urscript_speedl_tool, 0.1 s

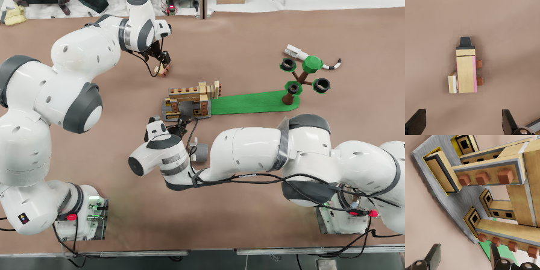R -74 946 398, 39 63 66, 33 -77 54, 60. L -223 927 693, -1 100 -1, 92 0 -39, 86. Camera 1032, -1 94 35, 100 1 0

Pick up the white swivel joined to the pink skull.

speedl(in_tool([0.000, 0.000, 0.000, 0.00, 0.00, 0.00]), a=5) # right
rq_move(78) # right
speedl(in_tool([-0.001, 0.003, 0.008, 0.00, 0.00, 0.00]), a=5) # left
rq_move(0) # left
